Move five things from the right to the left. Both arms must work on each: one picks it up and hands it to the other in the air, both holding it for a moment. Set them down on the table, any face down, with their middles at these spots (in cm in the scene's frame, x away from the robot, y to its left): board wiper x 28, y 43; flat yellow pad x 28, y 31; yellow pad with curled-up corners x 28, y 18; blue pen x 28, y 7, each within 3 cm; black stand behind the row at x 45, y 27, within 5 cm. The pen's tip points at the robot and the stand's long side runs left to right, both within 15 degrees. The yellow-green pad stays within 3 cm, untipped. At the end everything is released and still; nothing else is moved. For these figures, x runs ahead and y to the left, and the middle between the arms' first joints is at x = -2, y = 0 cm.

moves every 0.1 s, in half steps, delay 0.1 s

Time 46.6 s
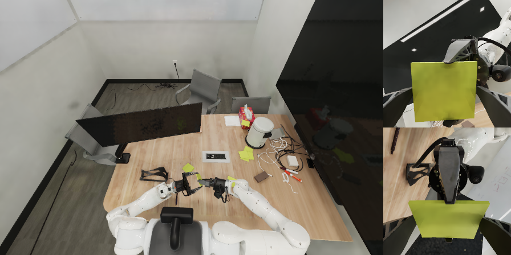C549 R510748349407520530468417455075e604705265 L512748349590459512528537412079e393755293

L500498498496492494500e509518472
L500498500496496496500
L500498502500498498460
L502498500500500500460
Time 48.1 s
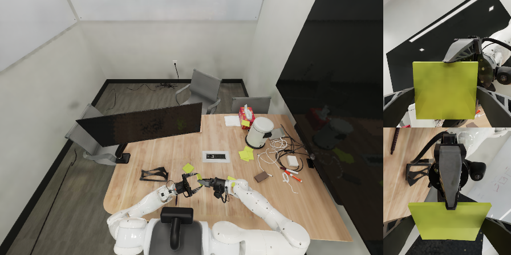C549 R510748349407520530468417455079e604705265 L512748348588457517534534412075e394757289

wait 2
R504500502 L496502500
R506498502 L492504498
R520498505502500496500 L478512497498500502490
R532500506504498494500 L468518496498500506490
R555518517507494486500 L448530494495500518490
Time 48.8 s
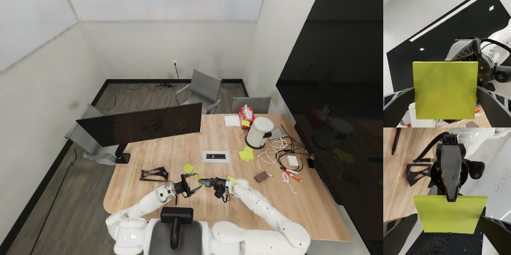C549 R512748350407521529467417455079e604705265 L510749348589458517533534412075e392755288

R571534523509490480500 L434536495493500528490
R586554532515486471500 L420546496490498541490
R592570536516482465500 L412548496488498547490e418408470
R596580540518480461500 L408550494486498551490e427398471
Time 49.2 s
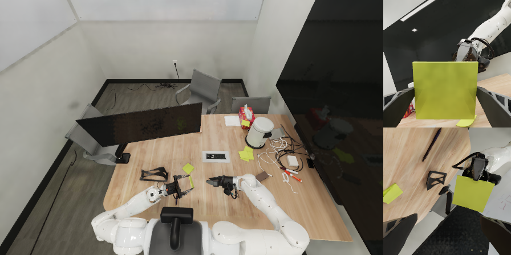C549 R527757353409536522458428445079e604707267 L496757348596480520526535410075e379743285

R594580540520480461500 L408550496486498553490
R594580542520480461500 L408548494486498553490
R594582540518478461500 L406548496488498553490
R592582540518478461500 L408548494486498553490
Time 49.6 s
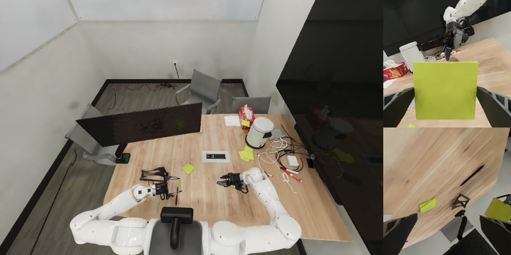C549 R548775360421560515450451429079e602713275 L477768347596519522515534407075e367722280

R590580542520478463500 L406548496486498553490
R586576540518480465500 L408546496488498553490
R584574536516480465500 L406546500486498553490
R568562531515484469500 L408544498486498551490
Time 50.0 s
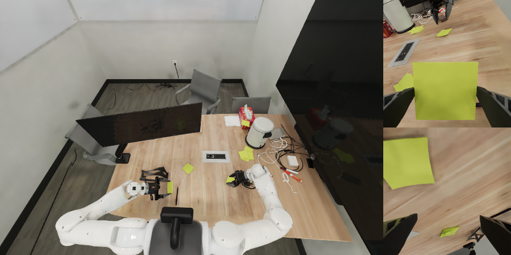C549 R568793367438578512452475416079e599718284 L457780346580556520504527404075e363707277

R553550528511486475500 L406544500488498551490
R535532518507490486500 L406544498488498551490
R521518513506494492500 L408544500486498551490
R510510506504498496500 L410544500486498551490
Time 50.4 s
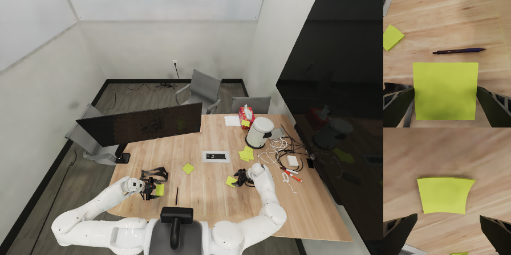C549 R578802371450585513457488411079e597721290 L437790346553584513497517402075e363704277

R504502502 L416542502488498547490
L422540502490498543490
L426540501490496541490
L442536499490496535490
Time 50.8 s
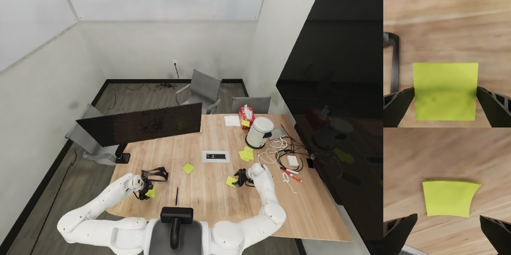C549 R579803371451586514457490410079e596721290 L419799346520598506494507400075e364711280

L454530498491498526490
L468522498493500518490
L478516497495498512490
L490508498
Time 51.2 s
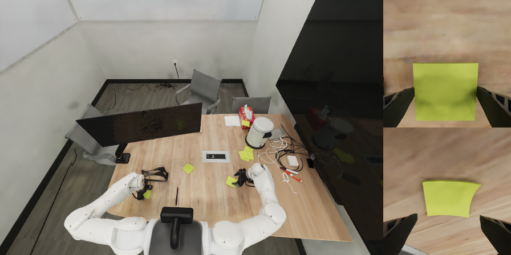C549 R579803371451586514457490410079e596721290 L410804345502600501494501400075e365717283

L496504498
hold
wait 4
R500514500 L502514498
R498528500498498500500 L502528498
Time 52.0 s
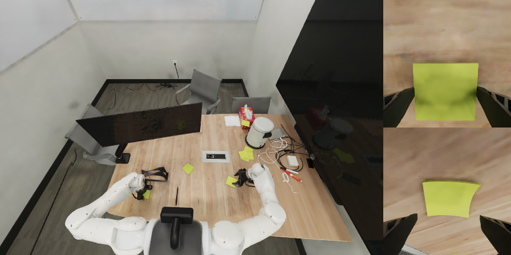C549 R579803371451586514457490410079e596721290 L409805345500600500495500400075e366718283

R496538498 L502536496
R492538500 L500536498
R494534500 L500528498
R496528500 L500520498
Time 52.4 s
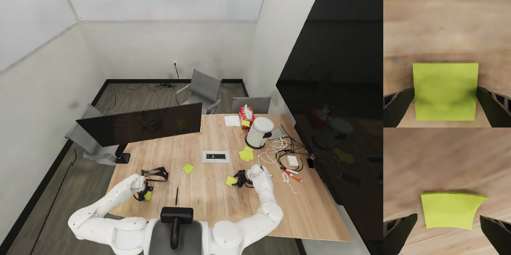C549 R579809371451586513458489410079e595724292 L409811345500600500495500400075e367721284

R494520496 L500510500
R492512490 L500504500
R491508486502500498500
R497506486
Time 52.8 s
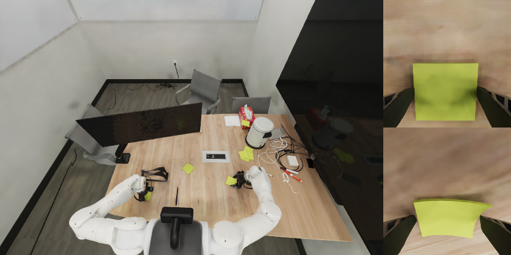C549 R577812371451586514458490410079e594725292 L409813345500600500495500400075e367722284

R497506486504504496500
R498506490508506496500
R500506490508506496500
R502506492506506496500
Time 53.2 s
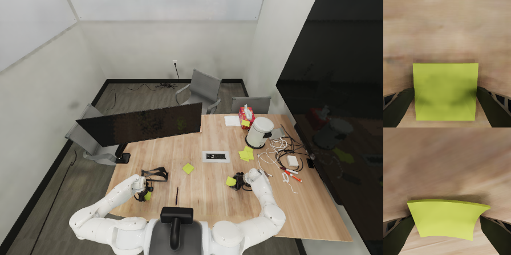C549 R576813369453586519455495411079e597724287 L409813345500600500495500400075e367722284

R502506496506506496500
R502506498504504496500
R502504496502502498460 L500500500500502500514
R502504496500502498460 L500500500500502500506
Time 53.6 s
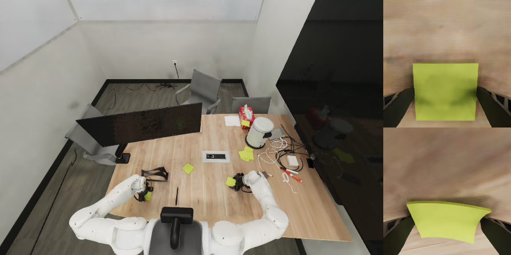C549 R576813369456586524453500412076e598722284 L409813345500600500495500400075e367722284

R502504498498500498460 L500500498500500500505
R502504498498500500460
R502504500500500500460
hold
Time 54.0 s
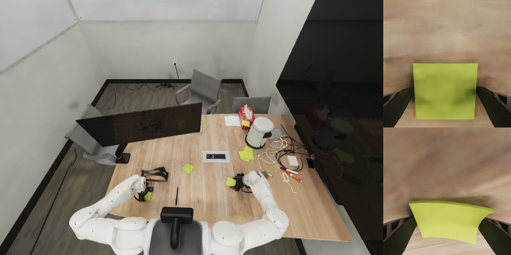C549 R576813369456586524452500412073e598722284 L409813345500600500494500400079e367722284

hold
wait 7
R500498498 L500496502
R500494498 L500494502
R498482498 L500482502
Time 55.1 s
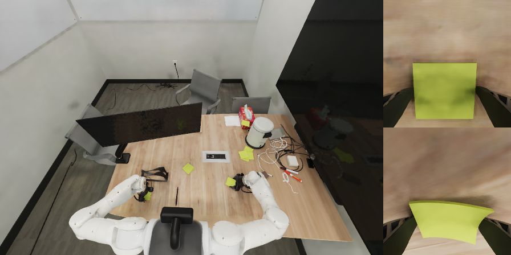C549 R576813369456586524453500412073e599722284 L409813345500600500494500400079e367721284

R496470498498502502490 L502472502
R482456497496502508490 L512458503504500492500
R470448495495502512490 L524450503507502484500
R449444490491504520490 L536448502513504473500
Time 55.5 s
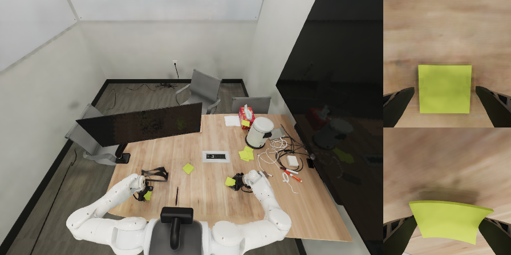C549 R573807367453585522452496412073e600720282 L411807345505600501494501400079e366717283

R437444487487506527490 L548450498514504465500
R427448483485504529490 L554452495514504459500
R421450482485504531490 L560456495516506457500
R417452482486504533490 L560460495516506455500
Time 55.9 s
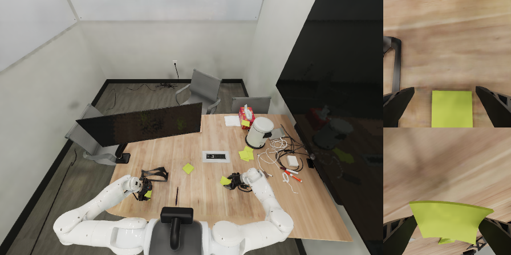C549 R559796364437576516451478416073e600718281 L423796345533594512494514401079e363704277

R417456478484506533490 L560464491516506455500
R415458476484506533490 L558466493516504455500
R415458476484504533490 L562464491514504455500
R417458476484504533490 L562464493514504455500
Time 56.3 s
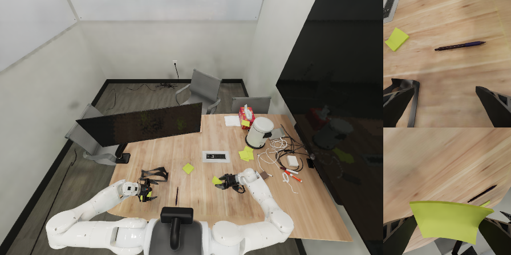C549 R541787360421560511456457421073e600719280 L437787345563575521497529404079e363696274

R413458478484504533490 L560464493516504453500
R411460474484504533490 L562466493516504453500
R411458474484504533490 L564466493514506453500
R413460474482504533490 L566464495516506453500
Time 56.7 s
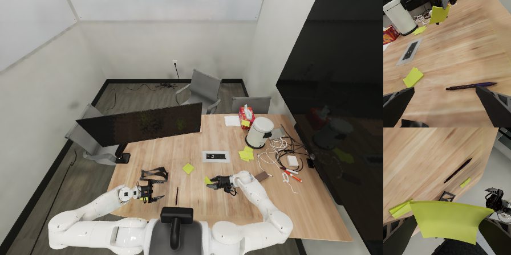C549 R524777356409541509465439429073e600721279 L450778344585546526506540409079e363699275

R411458474482504535490e492532496 L564464497516504453500
R413460474484504535490e490534496 L562466493514504455500
R412466470482502533490 L560468495514504457500
R419466474483502531490 L556470497512504461500
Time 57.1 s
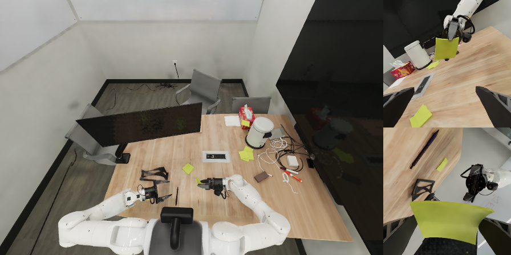C549 R505767351402516509481422440073e598726279 L465769343596509526519548414079e364713278

R423462478487502529490 L554472497512504463500
R437470481489502525490 L552476504511504471500
R449474484491502520490 L554480507507502480500
R465484490493502514490 L549480512505502488500
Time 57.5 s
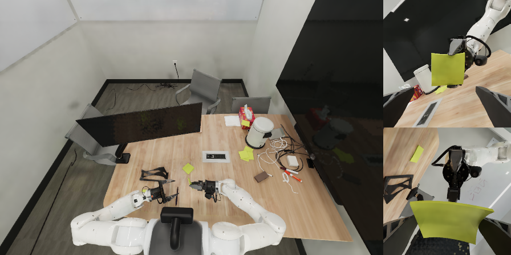C549 R493762348401501511493416446073e597730279 L474765343597489523526549417079e368726279

R476488491496500510490 L545484514504502492500
R486494497 L533488512e516534499
R494498498 L524492509e512526497
L510496506
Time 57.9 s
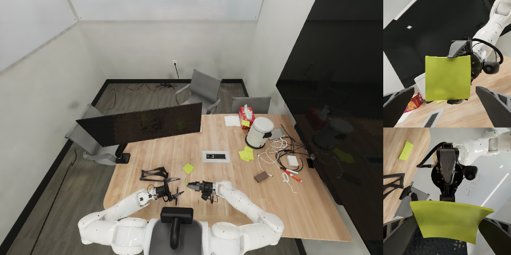C549 R490760347401496511497414448073e596733279 L482762345596484522527549417079e371733281

L506496502
hold
hold
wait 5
L512500499
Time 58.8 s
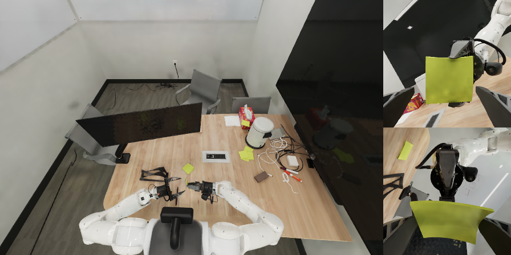C549 R489760346401496511498414448073e595733279 L483761346596483522528549417079e372735281

L522500501502498498500
L526498501
L526498503502500498500
L520498501
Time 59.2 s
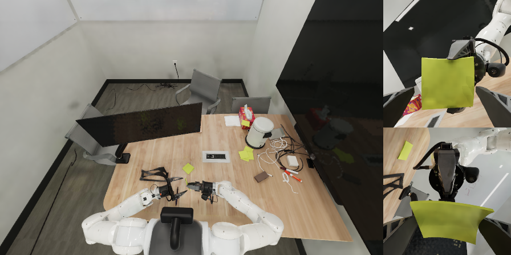C549 R489760346401496511498414448073e595733279 L487761346596482523529550418079e374738281

L514502499
L510504498
L510504496
L512502497
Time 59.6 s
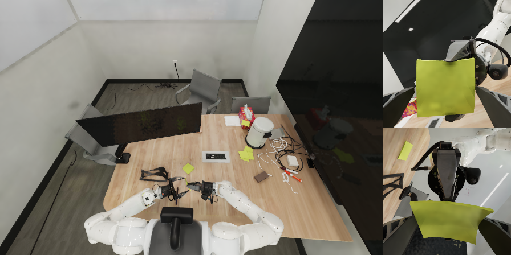C549 R489760346401496511498414448073e595733280 L490761346596482523529550418079e375740282

L514500501
L510498502500494496500
L504500500500490494500
L500504496500488492500
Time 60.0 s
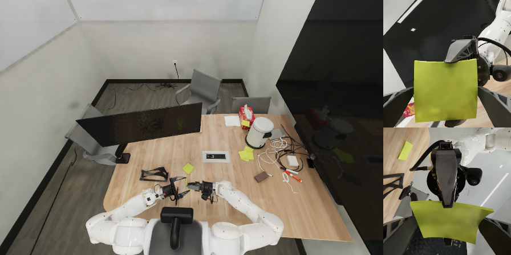C549 R489760346401496511498414448073e595733280 L492761346595480525532550419079e376742282

L498504496500486492500
L498502496498492494500
L498500498
L498498502500498498460
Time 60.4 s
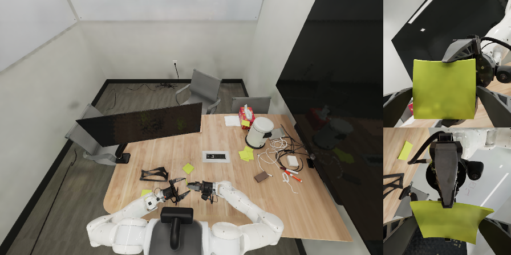C549 R489760346401496511498414448073e595733280 L492761346592476532540548422079e377744279

L498500500500498500460e504506492
L498500500500500500460
L498500500500500500460
L500500500500500500460
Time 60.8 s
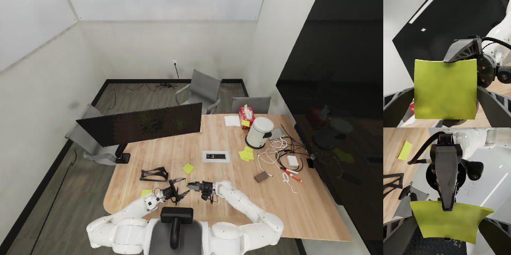C549 R489760346401496511498415448073e595733280 L492761346592476532540548422074e377744278

hold
hold
hold
hold
R500500502498500498514
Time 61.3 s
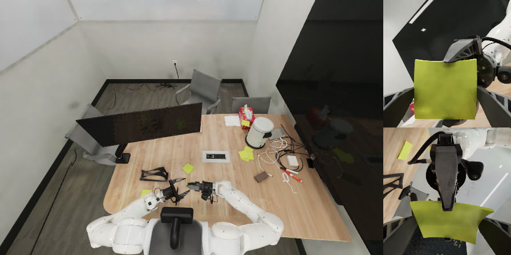C549 R489760346401496511498415448073e595733280 L492761346592476532540548422074e377744278

R500500502498500498508
R500500500500500500507
hold
hold
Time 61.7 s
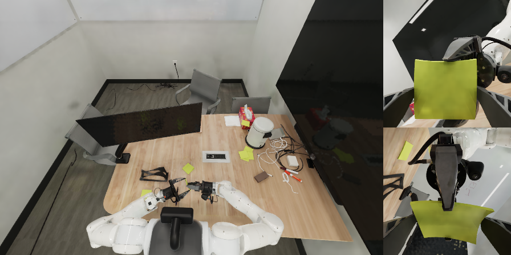C549 R489760347401496511498414449079e596733280 L492761346592476532540548422074e377744278

hold
R502500502 L496502498
R506498502 L494502498
R520498507498502498500 L484508497500500502490
R535498510496504496500 L474512495498500506490
R563506517492512490500 L462522494497502516490
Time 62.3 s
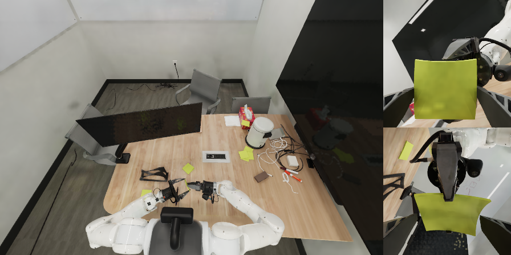C549 R492759347401497512497414450079e596731279 L490761346592477532539548422074e376742278

R583514522487518485500 L456524494495504524490
R605528523479526475500 L452532496494506536490
R617536525475532471500 L452536498492508544490
R627540522473534469500 L450536502490508549490
